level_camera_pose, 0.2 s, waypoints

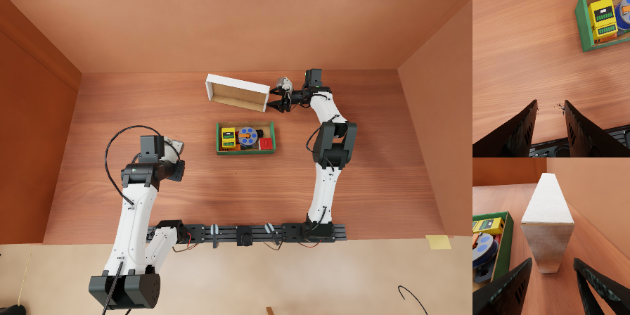R 148 795 519, -87 42 25, 27 0 96, 62. L -216 729 193, 8 94 33, 97 1 -23, 40. Camera 878, 0 95 30, 100 0 0
R537699380413542525527500596062 L446682298508594533597501477040

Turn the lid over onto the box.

R536700379412541522525502597063 L446682298507594534597501477040
